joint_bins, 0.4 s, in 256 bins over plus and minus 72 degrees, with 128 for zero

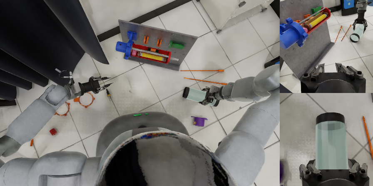R joints 15 44 -134 72 64 13 -7, 304 -407 35, 9 24 -97, 94 -34 0, 80. L joints 57 -21 10 -100 -28 -9 32, 384 167 286, 34 -77 -54, -94 -29 -17, 29. Camera 123 19 1268, 18 -1 -98, -6 -100 0

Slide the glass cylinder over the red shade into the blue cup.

156 118 117 152 120 118 130 105 128 128 128 128 128 128 128 77
